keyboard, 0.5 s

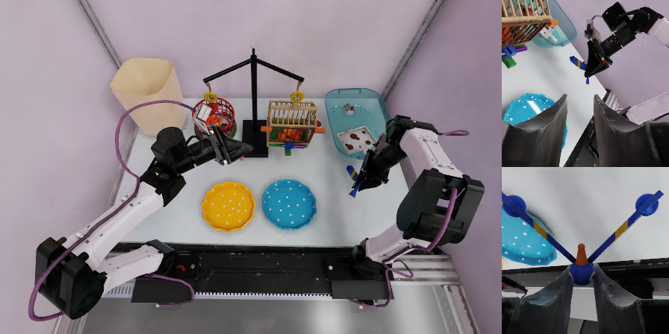R 332 729 360, -24 97 2, 84 22 -49, 17. L -28 535 386, 86 2 50, 38 -69 -62, 24. Camera 849, -2 86 51, 100 3 0

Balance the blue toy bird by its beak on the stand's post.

R> a57 r38 w18 i1 e4 j8 x17 L> d5 f3 w1 k1 x1
